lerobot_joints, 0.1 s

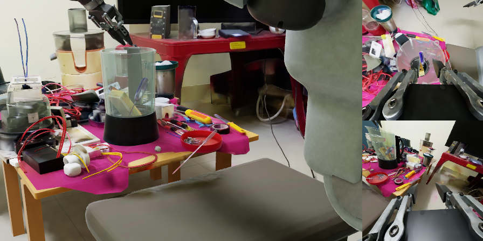R joints -101 43 64 129 33 -23 -24, 452 -301 198, 87 36 -35, 46 -83 30, 49. L joints -45 -55 81 -47 -59 20 82, 640 162 275, 4 -64 -77, -98 -18 10, 33. Camera -410 625 398, 82 -50 -29, -52 -85 0
{"right_j1.pos": -101.2, "right_j2.pos": 42.6, "right_j3.pos": 64.4, "right_j4.pos": 129.1, "right_j5.pos": 33.1, "right_j6.pos": -23.4, "right_j7.pos": -23.6, "right_grip.pos": 48, "left_j1.pos": -44.6, "left_j2.pos": -55.1, "left_j3.pos": 81.2, "left_j4.pos": -47.3, "left_j5.pos": -58.6, "left_j6.pos": 19.7, "left_j7.pos": 82.2, "left_grip.pos": 32}

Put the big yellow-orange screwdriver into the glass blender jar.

{"right_j1.pos": -100.4, "right_j2.pos": 37.2, "right_j3.pos": 61.8, "right_j4.pos": 127.3, "right_j5.pos": 30.5, "right_j6.pos": -20.6, "right_j7.pos": -23.5, "right_grip.pos": 47, "left_j1.pos": -47.2, "left_j2.pos": -49.7, "left_j3.pos": 80.3, "left_j4.pos": -52.0, "left_j5.pos": -59.4, "left_j6.pos": 20.8, "left_j7.pos": 80.9, "left_grip.pos": 32}
